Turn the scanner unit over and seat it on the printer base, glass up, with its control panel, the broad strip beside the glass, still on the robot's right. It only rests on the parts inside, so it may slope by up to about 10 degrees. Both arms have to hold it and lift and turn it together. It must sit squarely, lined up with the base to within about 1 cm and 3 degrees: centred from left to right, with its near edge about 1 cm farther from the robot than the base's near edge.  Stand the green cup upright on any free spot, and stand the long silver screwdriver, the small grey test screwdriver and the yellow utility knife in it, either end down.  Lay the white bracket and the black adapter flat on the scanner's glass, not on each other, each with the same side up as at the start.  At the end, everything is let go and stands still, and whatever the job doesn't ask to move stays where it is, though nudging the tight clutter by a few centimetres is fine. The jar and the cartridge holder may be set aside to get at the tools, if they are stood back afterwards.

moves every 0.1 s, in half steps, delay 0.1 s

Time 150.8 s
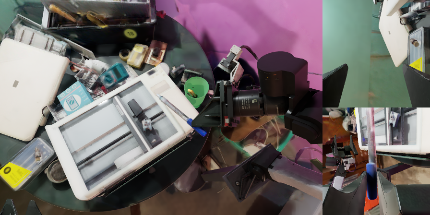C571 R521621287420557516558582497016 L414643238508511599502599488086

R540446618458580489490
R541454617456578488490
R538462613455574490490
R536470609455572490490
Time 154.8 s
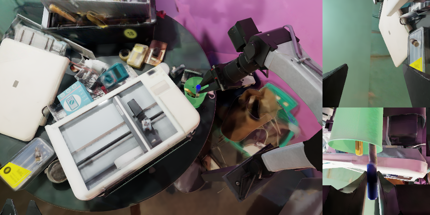C571 R532655317452587491528505404016 L414643238508511599502599488086

R503522490493500496490
R503520490492500498490
R503520490494500499490
R502516492
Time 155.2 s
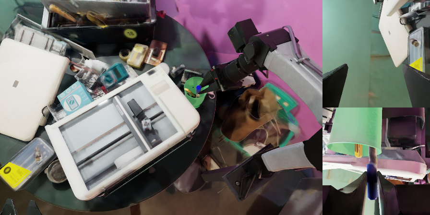C571 R532656317453588490528504404016 L414643238508511599502599488086

R500510496
R499504497
hold
hold
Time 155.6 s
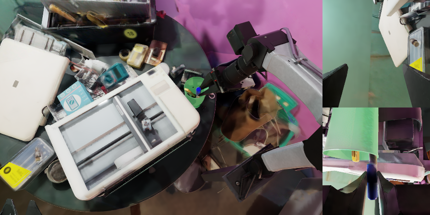C571 R533657316453588488528502404016 L414643238508511599502599488086

hold
hold
R500500500500500500522
R500500500500500500522
R500500500500500500518
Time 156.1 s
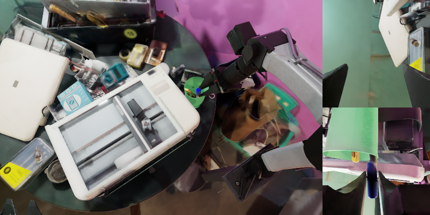C571 R533657316453588488528502404036 L414643238508511599502599488086

hold
hold
hold
hold
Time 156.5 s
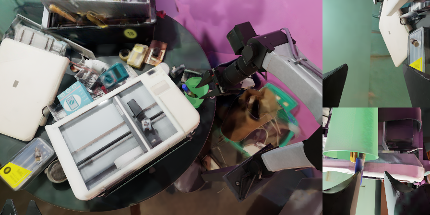C571 R533657316453588488528502404036 L414643238508511599502599488086

R510486506503504502500
R520474509510508503500
R533454515518514506500
R539434513526516506500
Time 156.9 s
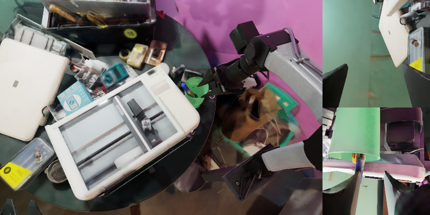C571 R536654319452587495522507403036 L414643238508511599502599488086

R547412514536520510500
R554402515542524508500
R550410513537522508500
R541422513532518505500
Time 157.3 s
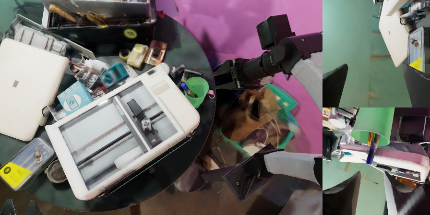C571 R545641321449584518510526404036 L414643238508511599502599488086

R524448510520510502500
R509464508512504503500
R503470506511502502500
R502472504511500502500
